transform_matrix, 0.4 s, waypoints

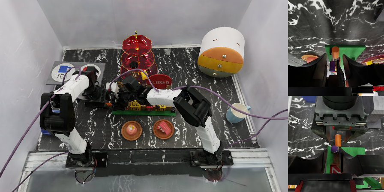R 273 181 72, 3 88 -48, 100 -3 0, 35. L 287 223 59, 0 -10 -99, 100 -4 0, 46. Camera -189 3 940, 51 1 -86, -1 -100 -2
right matrix: 0.018 0.999 0.027 0.273 0.478 -0.032 0.878 0.181 0.878 -0.003 -0.479 0.072; gripper: 0.035
left matrix: 0.036 0.999 -0.004 0.287 0.994 -0.037 -0.100 0.223 -0.100 0.000 -0.995 0.059; gripper: 0.046

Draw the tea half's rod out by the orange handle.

right matrix: 0.025 0.999 0.040 0.277 0.482 -0.047 0.875 0.184 0.876 -0.003 -0.483 0.077; gripper: 0.034
left matrix: 0.041 0.999 -0.009 0.290 0.994 -0.042 -0.098 0.220 -0.098 -0.005 -0.995 0.049; gripper: 0.045
